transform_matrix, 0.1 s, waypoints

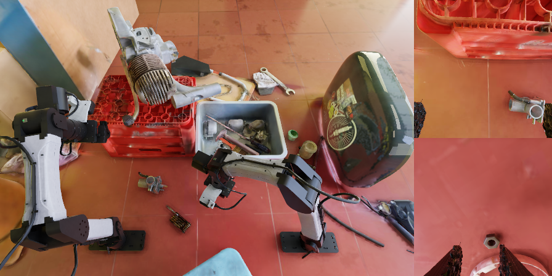R 176 -26 48, -6 -1 -100, 51 86 -4, 30. L 274 390 316, 48 -3 -88, 0 -100 3, 94. Camera -142 7 937, 54 2 -84, 1 -100 -1
right matrix: -0.857 0.512 -0.056 0.176 0.513 0.858 -0.009 -0.026 0.044 -0.036 -0.998 0.048; gripper: 0.030
left matrix: 0.880 -0.004 0.475 0.274 0.010 -1.000 -0.025 0.390 0.475 0.027 -0.879 0.316; gripper: 0.094

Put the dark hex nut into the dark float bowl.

right matrix: -0.865 0.502 -0.006 0.192 0.502 0.865 -0.003 -0.023 0.004 -0.005 -1.000 0.052; gripper: 0.031
left matrix: 0.879 -0.006 0.476 0.274 0.008 -1.000 -0.026 0.390 0.476 0.026 -0.879 0.316
